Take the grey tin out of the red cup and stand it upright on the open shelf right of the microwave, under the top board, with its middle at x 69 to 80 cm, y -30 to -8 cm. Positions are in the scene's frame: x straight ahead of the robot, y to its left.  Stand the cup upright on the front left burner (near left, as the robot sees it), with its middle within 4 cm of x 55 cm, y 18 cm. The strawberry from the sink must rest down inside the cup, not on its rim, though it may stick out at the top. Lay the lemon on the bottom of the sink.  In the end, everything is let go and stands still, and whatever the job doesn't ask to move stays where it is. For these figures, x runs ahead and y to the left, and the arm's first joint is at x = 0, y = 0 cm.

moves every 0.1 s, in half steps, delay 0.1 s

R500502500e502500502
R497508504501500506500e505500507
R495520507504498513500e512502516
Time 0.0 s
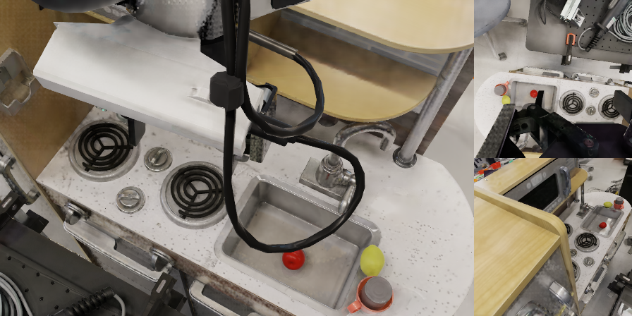C561 R489613314489598483406496533088e414515244

R492532513507496519500e523504525
R494544515512494528500e531506537
R495552522515494534500e542508546
R500560528521494537500e552512558
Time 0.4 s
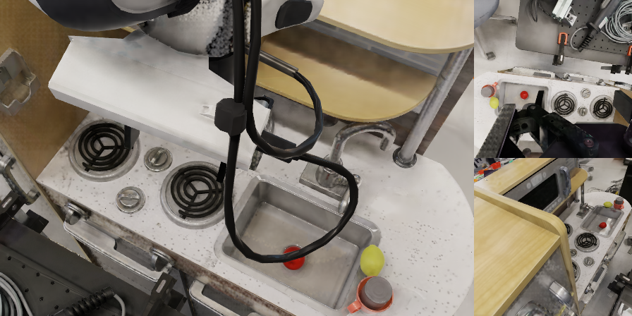C561 R486619316476596488407481531088e418516248

R507564535525494540500e561518567
R512568542531496541500e568524574
R519574549535496541500e576530579
R529578553539498540500e583538584
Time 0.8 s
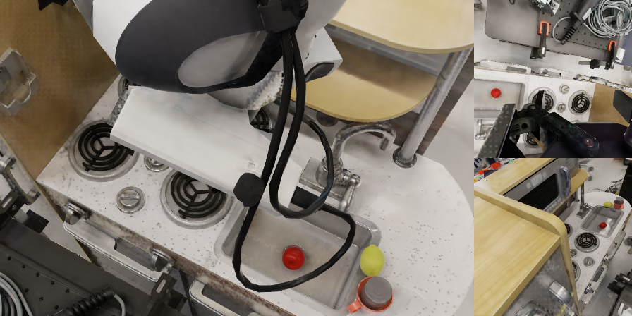C561 R485630321457590502413458526088e426519257

R539582554543500536500e587546587
R549584553550502531500e591556585
R561588551553504526500e591564584
R574590549556508518500e594572580
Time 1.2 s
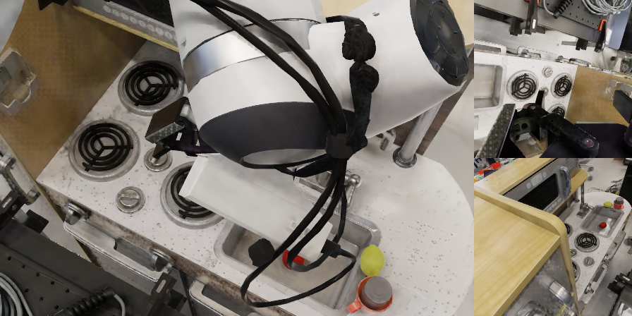C561 R489642327445581522421441517088e436524266

R589594545557510510500e594580578
R602598537558512502500e593588572
R613602526555514494500e592596567
R625606516555516483500e588602561
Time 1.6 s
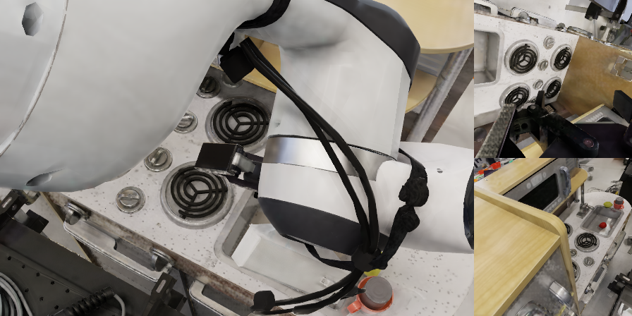C561 R503659332447568551423436505088e449536277

R633608503550518475500e583606554
R637608491545518468500e578610545
R636608479540518461500e573610539
R636606467536516457500e568612532
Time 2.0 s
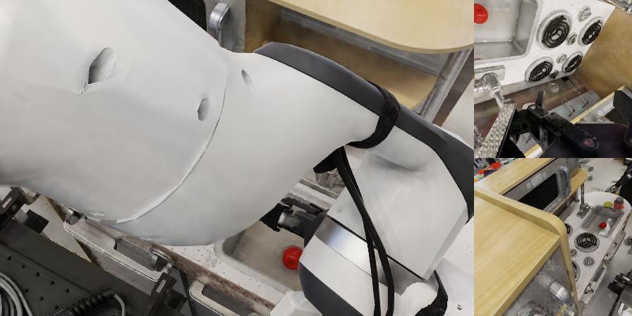C561 R522675330466561571414449503088e460550283

R633602456531514452500e563612527
R629596447525514451500e556608520
R619590442519512450500e548604515
R609582441515510452500e543598510
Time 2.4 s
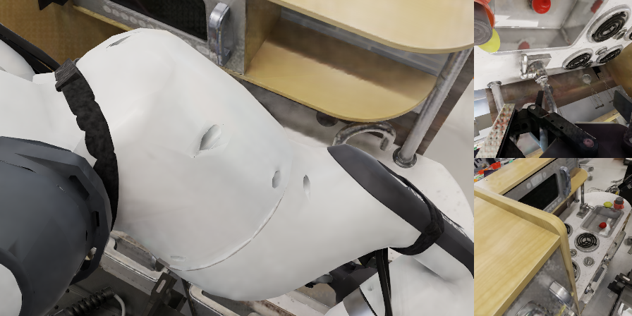C561 R540690320488558580405470507088e467564286

R599572441511508453500e535590507
R588562446506506456500e530582504
R576552450506504460500e524572501
R562540458503502466500e520560499
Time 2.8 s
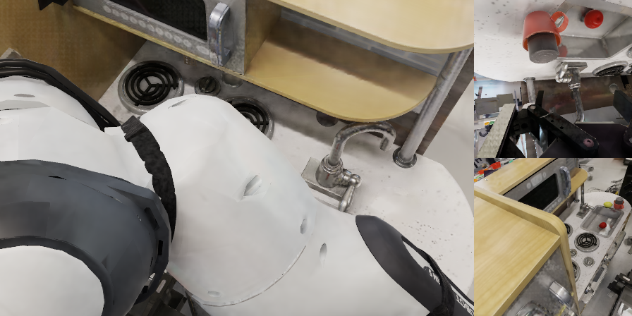C561 R550699312503558582402488512088e471573287

R549530468504500472500e516548498
R537518481503500480500e510534497
R525506491504498486500e508522497
R518498499503498490500
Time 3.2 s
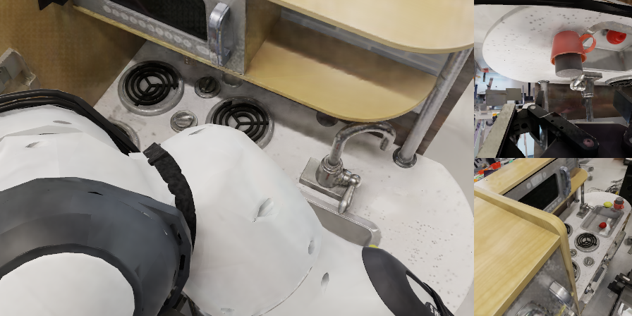C561 R555704308509557581401497513088e473579287

R514494502503498492500
R514494502503498492500
R512494502503498494500
R510496501503498494500
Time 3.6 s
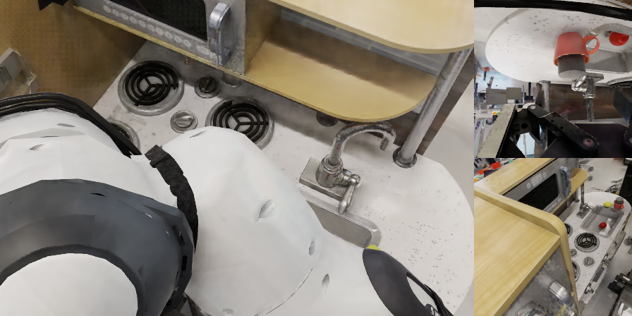C561 R556704308510557581401498513088e473580287

R508496501
R506500501
R502500500
hold
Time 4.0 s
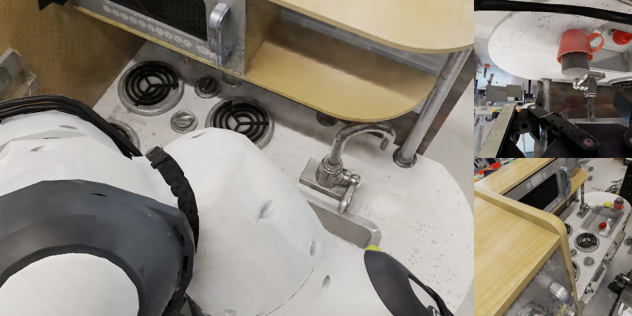C561 R557703308510556582401500512088e473581287

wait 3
R502522516e504518503
R499566548e505552509
R497590564e504568513
R494582554e503560510
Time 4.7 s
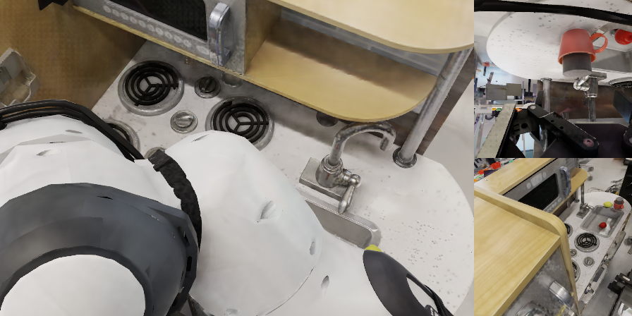C561 R556709314510554583401500512088e474585287

R498560530
R507530509
R512510502
R512502500
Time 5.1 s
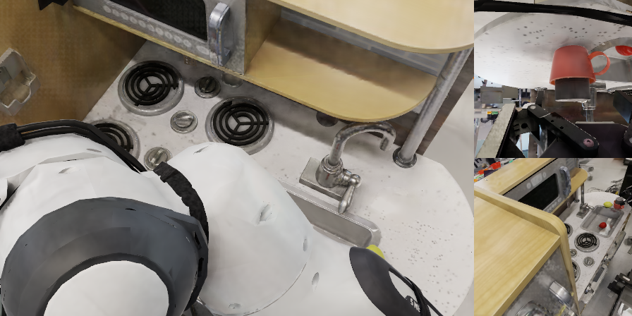C561 R555715316509555583401500511088e474590288

R508500501
hold
hold
R496498501
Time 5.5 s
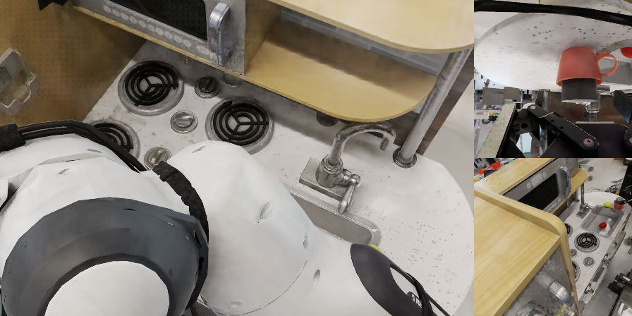C561 R557715316510556582401501512088e474590288

R496496501
R498496502
R498494500
R498494500
R498494500
R496496499
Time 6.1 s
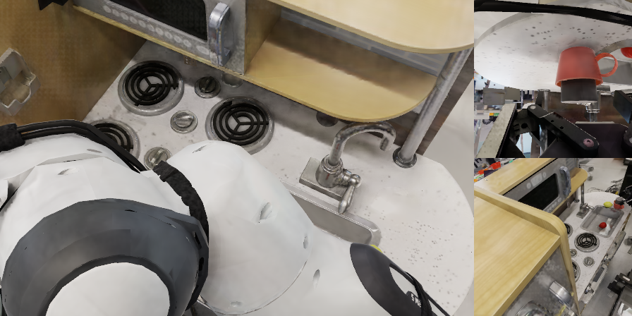C561 R557715316510556582401501512088e474590288

R496498499
R496500497
R496500497
hold
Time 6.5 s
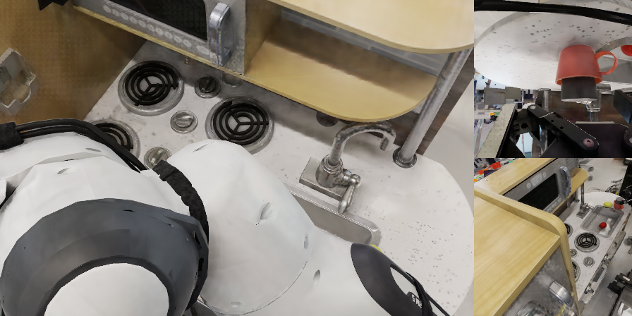C561 R557714316511556582401500513088e474589288

hold
hold
R498500502500498500460
R498500502500498500460
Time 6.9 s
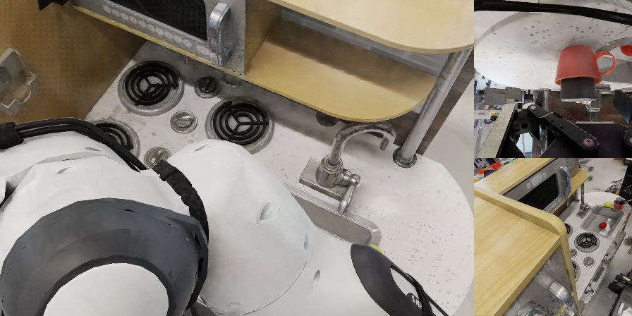C561 R557714316511556582401500513085e474589288

R498500502500498500460
R498500502500498500460
R498500500500500500460
R500500500500500500460
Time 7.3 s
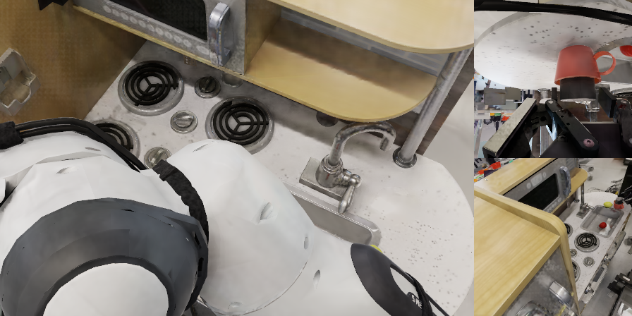C561 R556714316510556582401500512048e474589288

R500500500500500500460
R500498500500500500462
R498476500500500500464
R498454500500500500463
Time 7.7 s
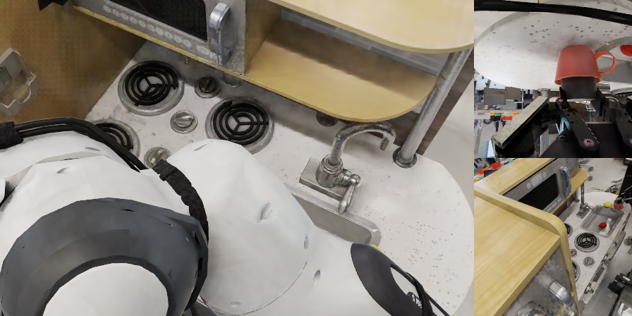C561 R556714316510556582401500512037e473587288

R498410502500500500463
R498374502
R486352514500504500490
R473340531500508502490e429370532
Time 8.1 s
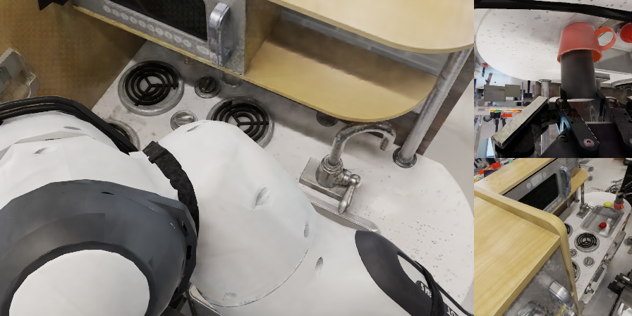C561 R558701317511556582401501512037e470578289

R454348552502514502490e410364538
R440360566500518502490
R433370573498522502490
R435372576498526500490
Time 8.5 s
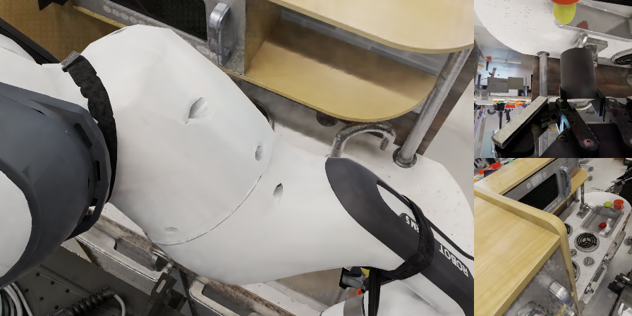C561 R552680326514556582402500517037e459561293

R439368572500528500490
R444366569502530500490
R450370566504528501490
R457374565504528499490
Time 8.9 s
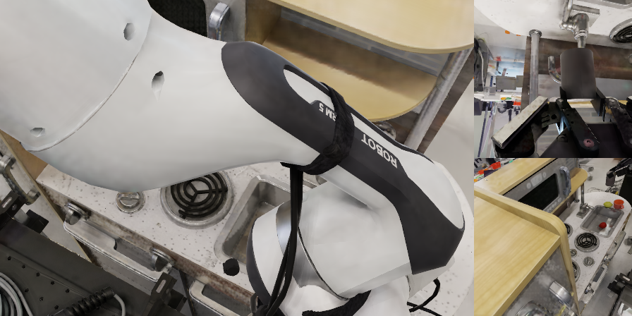C561 R543663339523558578404500528037e444545293

R473394565504522499490
R485414567504520499490
R502440571504516499490
R518460575504512499490
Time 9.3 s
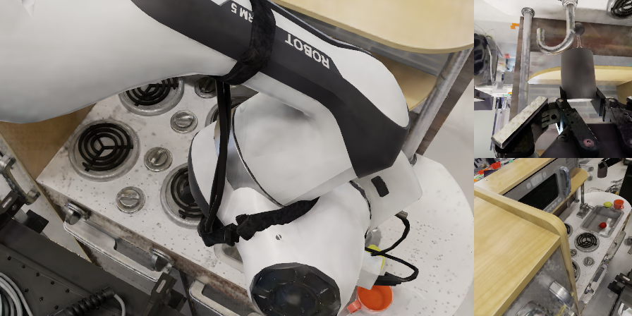C561 R537650352529557577407500536037e433536290

R533478581502510498490
R543490585502508498490
R545500569501508496490
R546512563499506496490
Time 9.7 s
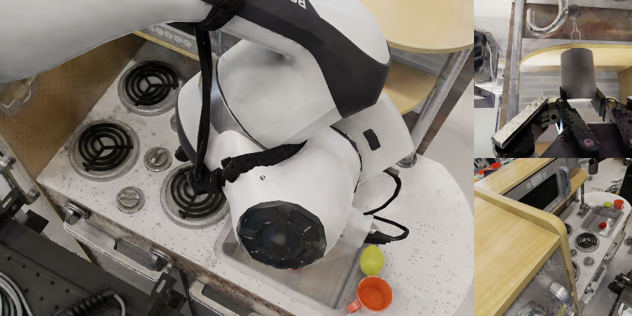C561 R538647362530556577407499537037e432537292

R545518557499506496490
R543518554498506498490
R541516550498506498490
R539512540499506496490
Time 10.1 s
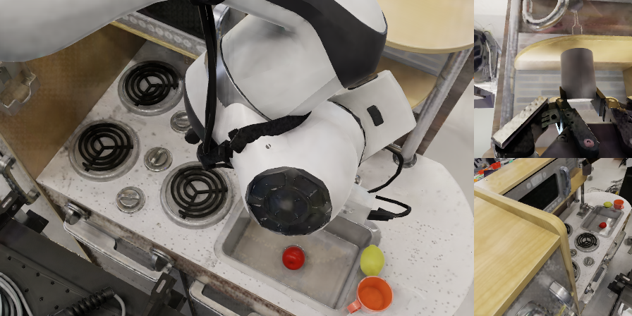C561 R540648368530557577407499538037e432540296

R536514531501504496490
R533518523501504496490
R531522521
R530522518
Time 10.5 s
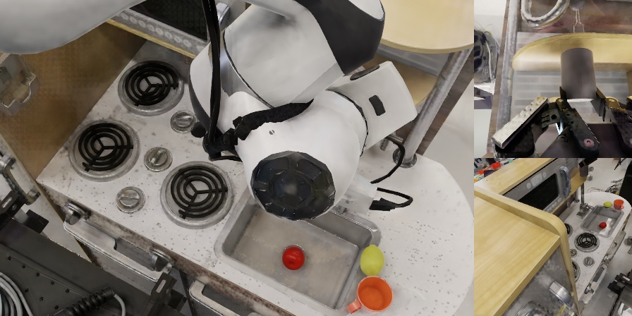C561 R540650369531557576407499538037e433542298

R529524520
R529522520
R530516518
R528510516
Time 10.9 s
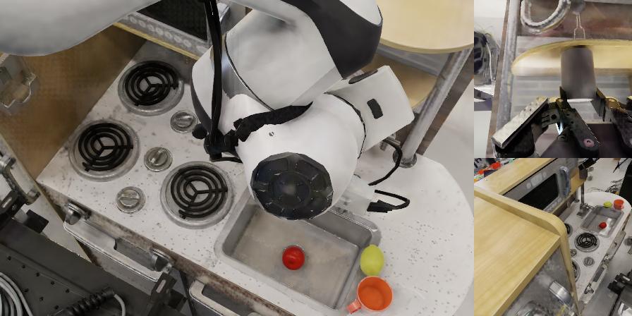C561 R541653370531557576408499538037e433544299

R528504516
R526502516
R526500516
R526502514
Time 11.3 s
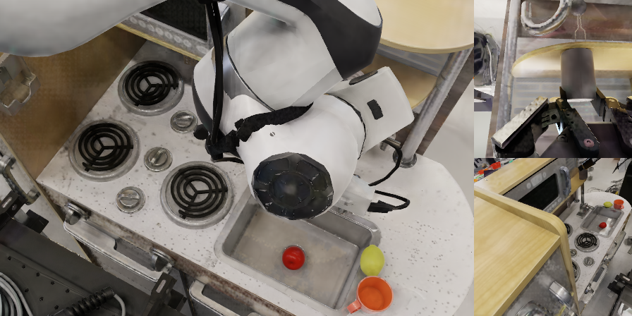C561 R541653370532557576408499539037e433545300

R522504513
R515506508
R507504505
hold
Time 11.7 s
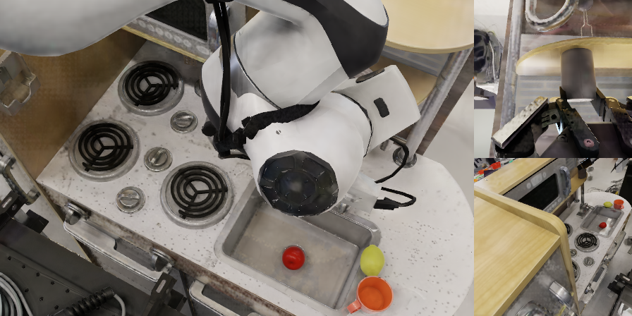C561 R545653372533556576408500540037e434547301

hold
R496500497
R496500497
R496500497
R496500497
R496500497
R496500497
R496500497
R496500497
R496500497
R496500497
